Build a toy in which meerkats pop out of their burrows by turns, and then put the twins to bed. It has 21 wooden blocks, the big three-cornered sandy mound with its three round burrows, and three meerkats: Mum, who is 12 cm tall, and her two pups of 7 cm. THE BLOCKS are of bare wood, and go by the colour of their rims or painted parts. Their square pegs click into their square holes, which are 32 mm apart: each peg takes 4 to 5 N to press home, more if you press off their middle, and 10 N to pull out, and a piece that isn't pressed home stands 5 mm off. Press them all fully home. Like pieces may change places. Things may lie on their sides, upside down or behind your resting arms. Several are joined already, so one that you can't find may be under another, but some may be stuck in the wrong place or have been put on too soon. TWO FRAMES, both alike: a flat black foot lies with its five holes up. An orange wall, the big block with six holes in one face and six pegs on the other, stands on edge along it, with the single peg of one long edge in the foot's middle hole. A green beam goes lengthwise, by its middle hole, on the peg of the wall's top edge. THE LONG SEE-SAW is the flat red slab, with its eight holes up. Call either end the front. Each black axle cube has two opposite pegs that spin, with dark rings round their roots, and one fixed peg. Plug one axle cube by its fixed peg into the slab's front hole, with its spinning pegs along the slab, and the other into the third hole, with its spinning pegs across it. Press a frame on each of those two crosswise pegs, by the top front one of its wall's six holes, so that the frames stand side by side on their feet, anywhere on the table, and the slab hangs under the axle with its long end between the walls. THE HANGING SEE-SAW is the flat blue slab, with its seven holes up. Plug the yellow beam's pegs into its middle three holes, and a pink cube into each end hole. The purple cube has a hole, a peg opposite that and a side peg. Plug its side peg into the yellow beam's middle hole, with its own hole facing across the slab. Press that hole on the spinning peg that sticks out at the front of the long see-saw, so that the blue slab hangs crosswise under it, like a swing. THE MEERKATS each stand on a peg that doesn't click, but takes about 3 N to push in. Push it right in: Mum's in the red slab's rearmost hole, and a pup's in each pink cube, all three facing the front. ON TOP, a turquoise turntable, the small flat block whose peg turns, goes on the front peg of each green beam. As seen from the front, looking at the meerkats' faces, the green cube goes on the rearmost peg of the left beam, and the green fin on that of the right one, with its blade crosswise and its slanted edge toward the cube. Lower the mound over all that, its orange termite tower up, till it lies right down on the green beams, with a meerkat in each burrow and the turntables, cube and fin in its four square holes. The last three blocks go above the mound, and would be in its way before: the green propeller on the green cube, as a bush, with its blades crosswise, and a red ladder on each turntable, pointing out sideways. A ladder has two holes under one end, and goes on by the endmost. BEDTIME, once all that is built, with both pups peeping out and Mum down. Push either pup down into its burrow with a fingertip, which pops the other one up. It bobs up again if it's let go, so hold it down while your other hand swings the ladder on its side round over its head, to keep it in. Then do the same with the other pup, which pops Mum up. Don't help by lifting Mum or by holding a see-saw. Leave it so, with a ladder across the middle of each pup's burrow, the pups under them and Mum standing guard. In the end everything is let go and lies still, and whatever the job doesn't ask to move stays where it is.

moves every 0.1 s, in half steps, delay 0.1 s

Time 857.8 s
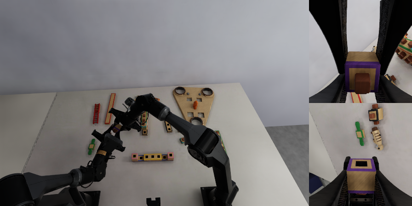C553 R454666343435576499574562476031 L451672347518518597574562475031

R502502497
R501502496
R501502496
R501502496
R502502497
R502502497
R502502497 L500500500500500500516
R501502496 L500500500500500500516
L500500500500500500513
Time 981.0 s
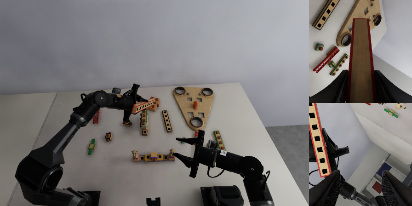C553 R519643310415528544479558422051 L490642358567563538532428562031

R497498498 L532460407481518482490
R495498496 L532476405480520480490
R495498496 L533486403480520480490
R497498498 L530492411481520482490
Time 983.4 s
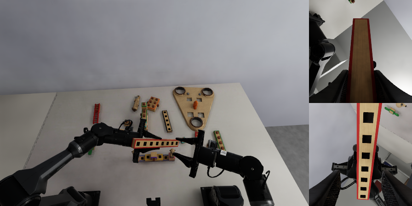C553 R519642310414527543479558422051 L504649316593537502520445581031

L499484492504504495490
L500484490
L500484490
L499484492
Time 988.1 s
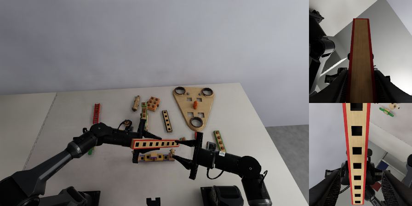C553 R518646309413529540482557420051 L504647315594535500521444580031

R473514530501508498500
R473514530501508498500
R477512528501508498500
R488508521501506498500
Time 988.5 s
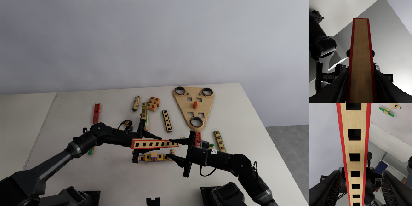C553 R513648311413529540482557420051 L504647315594535500521444580031

R490504517500506500500
R489502515
R488502516
R489502515
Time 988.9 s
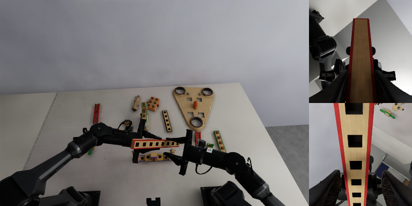C553 R510649314414530541482556420051 L504647315594535500521444580031

R489502515
R489502515
R493502513
R497500510
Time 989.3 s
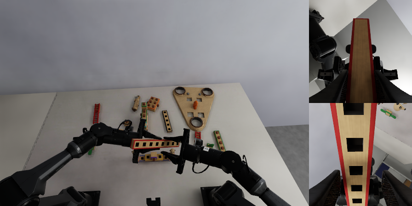C553 R508650315414530541481556419051 L504647315594535500521444580031

R501498508
R503498507
R503498507
R503498507
R503498507
R503498507
R503498507
R502498504
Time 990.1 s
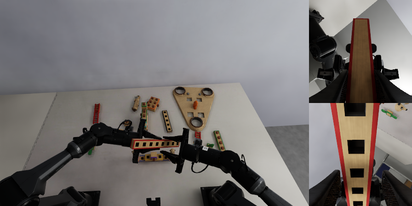C553 R508650316414530541481556420051 L504647315594535500521444580031

R502498504
R502498504
R502498504
R502498504
R502498504
hold
R502498501503502500460
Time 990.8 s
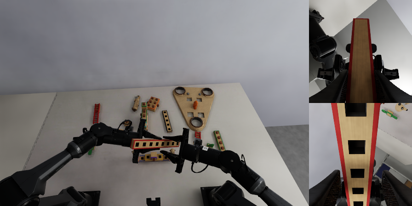C553 R508650316414529541481557420051 L504647315594535500521444580031

R502498501503502500460
R500498503502502501465
R501500498500500500470
R501500498500500500470
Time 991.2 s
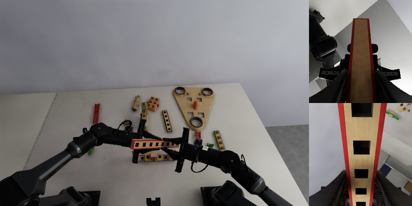C553 R508650316414529543480557420031 L504648314594535500521444580031

R501500498500500500470
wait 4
L499500502500498500516
L499500502500498500516
L499500502500498500513
R500496500 L499504502
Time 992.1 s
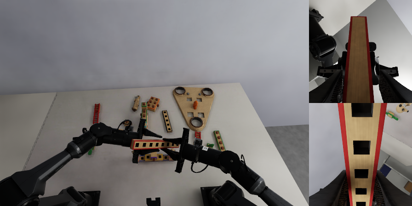C553 R508651316414530543480557420031 L504647315594535500521443580045

R500494500 L499506502
R500494500 L499508502
R500494500 L499508502
R500494500 L498508499
R500494500 L498506499
R500494500 L497508500
R498494499 L500508500
R500494500 L500508500
R500494500 L498508499
R500494500 L490504500
R500494500 L480500500
R500494500 L467496498
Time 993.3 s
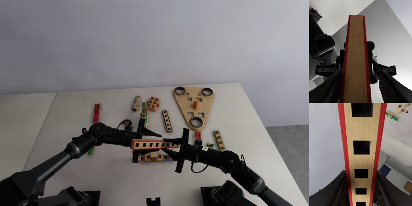C553 R508651316415530543480557420031 L503646315594534501519443580046

R500494500 L455494497
R500496500 L450494501
L449496503501500506500
L437500512506492509500
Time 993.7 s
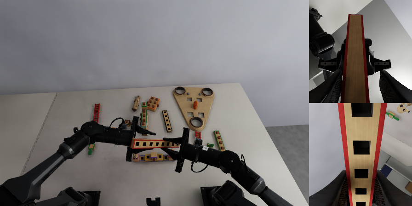C553 R508650316415530543479557420031 L497643316594533502518443580046

L429504520511486513500
L421510527514482518500
L419518530515478521500
L436522521512482518500
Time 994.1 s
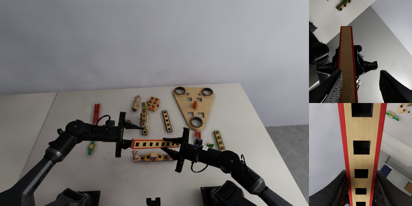C553 R508650316415530543480557421031 L485640321592537515513437577046

L434522519510480520500
L426524524512476521500
L440522518509482519500
R490506507495498494490 L436524518509480519500
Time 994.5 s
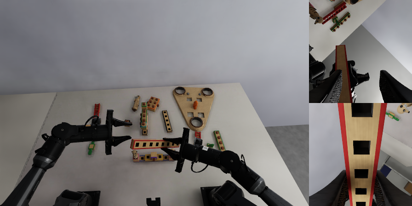C553 R508650316415530543480557421031 L474640325585542531508431572046

R481514516488496489490 L427524519509476521500
R482512514490496490490 L442524512507480517500
R475526521484494484490 L437524512508478520500
R466538530479492478490 L426524514506474522500
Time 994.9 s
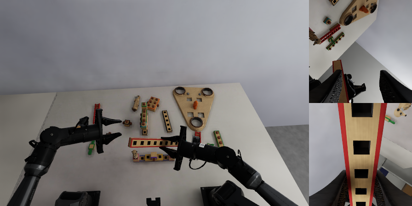C553 R506652318416535540484555418031 L464640328577546544505426568046

R471530526481494482490 L439522510504480518500
R472540529479494478490 L435524508505476521500
R470554535477494474490 L427524506505472523500
R476542527482496480490 L442524502503478520500
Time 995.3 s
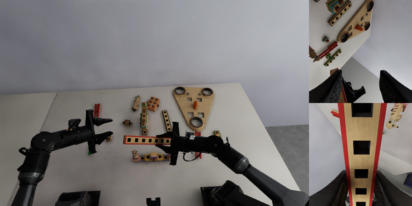C553 R501659324420550532493546412031 L454640330566549556503423564046

R480552528479496478490 L438522504503478520500
R478558531479496475490 L430520504503474520500
R481548526481498479490 L442520502503478517500
R485556528482498477490 L451522499501482516500
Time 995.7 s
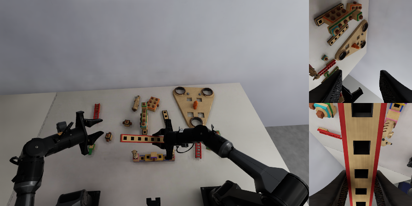C553 R498667329426562524500537407031 L446641331555552566502421561046

R486566529480498473490 L455522497499484514500
R489558526482498477490 L461520499498486513500
R493562527481500474490 L476518500497492510500
R495568528483502473490 L486518499495496506500
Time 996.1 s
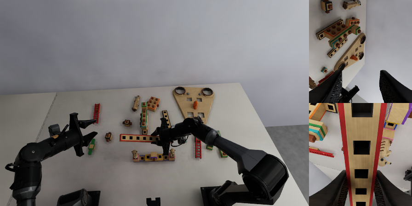C553 R496678334436575516505525403031 L439641330544553572501419559046

R496564526483502476490 L490516500
R500570524484502474490 L492516501
R501574526484502471490 L492516501
R504570525485502472490 L492514501
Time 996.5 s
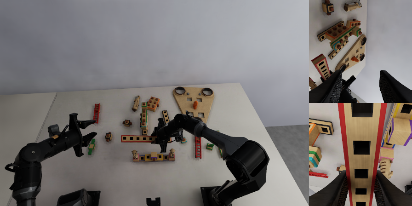C553 R495689339447585508507514401031 L439641330544554572502419559046

R507572525485504472490 L492516501
R510576524485504472490 L492516501
R508566520489504475490 L492516501
R510566517489502477490 L492516501
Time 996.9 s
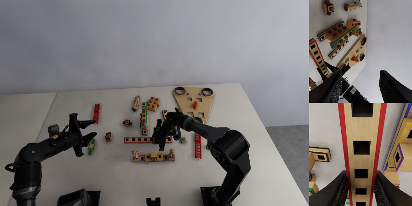C553 R497701344461592502506504400031 L439641330544554572502420559046

R509562514492502480490 L492516501
R508560513493502483490 L494514501
R506544509495502487490 L494510501
R504536505499500492490 L497504500
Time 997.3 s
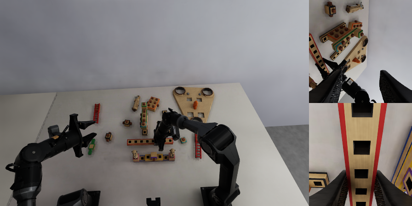C553 R498712346471596497505499400031 L438643330543555572502420560046

R500530503
R498530503
R499528502
R499526502
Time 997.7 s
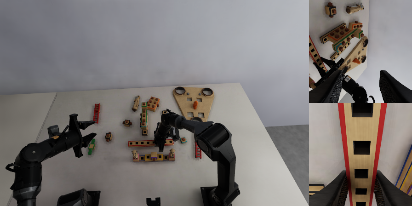C553 R499716346473596495505496400031 L438643330542555572502420560046

R497526500
R497520500
R496520499
R496520499
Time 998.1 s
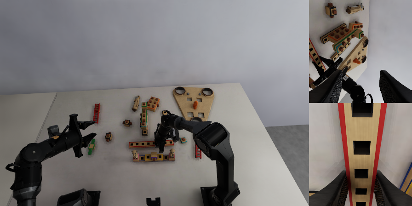C553 R499719346474596496506497400031 L438643330542556572502420560046

R496520499
R496514499
R496510499
R497508500
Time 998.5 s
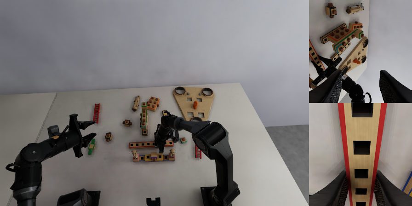C553 R499720346474596496506497400031 L437643330542556572502420560046

R497508500
R496508499
R496506499
R497506500
R497506500
R497506500
R496506499
R496506499
R497506498
R497506498
R497506498
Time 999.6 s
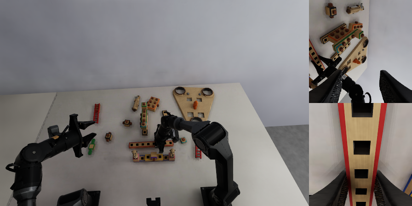C553 R499721346474596496506497400031 L437643330542556572502420560046

R497504498500500500520 L489520515501500508500
R497504498500500500520 L479540529503500517500
R498504499500500500516 L471556541503502527500
R498504499 L469568547501504533500
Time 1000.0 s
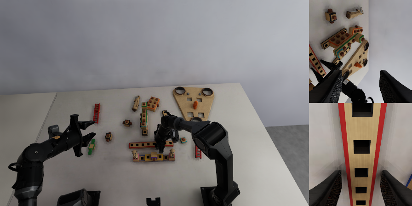C553 R499721346474596496506497400049 L436646332539556573507419559046

R498504499 L472564542501506530500
R498506499 L474568540501508533500
R498506499 L474572540502510536500
R498504499 L479560532501508530500
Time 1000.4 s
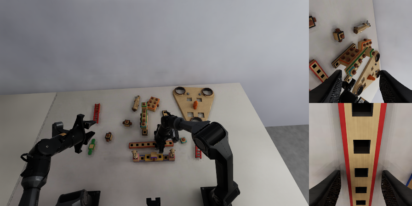C553 R499721346474596496506497400050 L431657339530562573523421557046

R498504499 L480564528500510534500
R498504499 L479570529500514537500
R501494498 L479576526501518543500
R504484498 L480576525500520544500
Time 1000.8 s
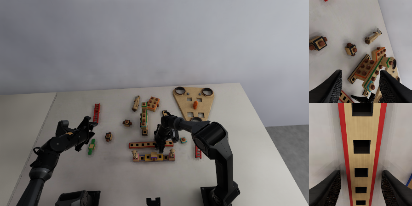C553 R499721346474596496506497400050 L427668343522566571542427555046

R510462500 L485572521500522544500
R515440503 L487568518502522546500
R523422506503502500500 L491564516501524543500
R530414517504506501500 L492560514502524541500
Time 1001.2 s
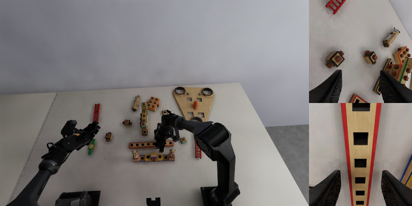C553 R499715346473596496506498400050 L425680346514571569565441548046

R526434516503506500500 L496542509502518528500
R529434518504506501500 L498536506501518526500
R532430518506506502500 L499536504500518527500
R534430517506508502500 L499536504501518526500
